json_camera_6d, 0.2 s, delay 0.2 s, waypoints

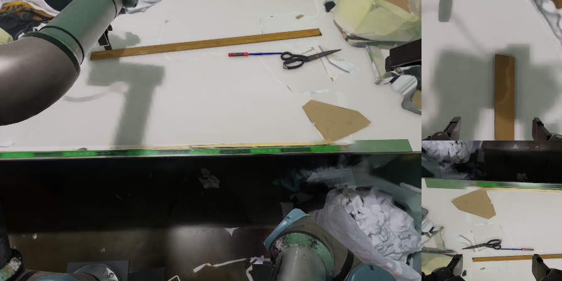R 348 -133 443, -2 -7 100, -100 5 -2, 88. L -361 -359 918, -2 42 91, -14 -90 42, 88. Camera 778, 1 -42 -91
{"right": {"position": [0.348, -0.133, 0.443], "rotation": [0.044, 0.996, 0.075, -0.999, 0.045, -0.020], "gripper": 0.088}, "left": {"position": [-0.361, -0.359, 0.918], "rotation": [-0.990, 0.122, -0.075, -0.142, -0.898, 0.416], "gripper": 0.088}}

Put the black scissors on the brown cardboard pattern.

{"right": {"position": [0.348, -0.133, 0.443], "rotation": [0.044, 0.996, 0.075, -0.999, 0.046, -0.020], "gripper": 0.088}, "left": {"position": [-0.366, -0.347, 0.828], "rotation": [-0.991, 0.115, -0.071, -0.134, -0.899, 0.417], "gripper": 0.088}}
